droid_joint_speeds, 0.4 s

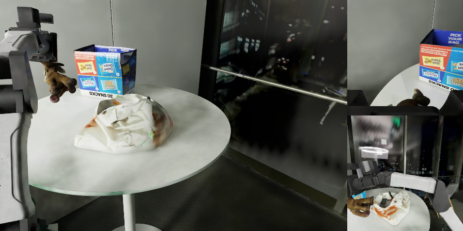R joints 41 128 134 -22 3 5, 484 418 233, 76 59 -27, 60 -80 -7, 39. Camera -141 -349 442, 84 34 -43, 39 -92 5

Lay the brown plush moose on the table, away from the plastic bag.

[0.15, 0.13, 0.02, -0.01, 0.10, 0.11, 0.62]
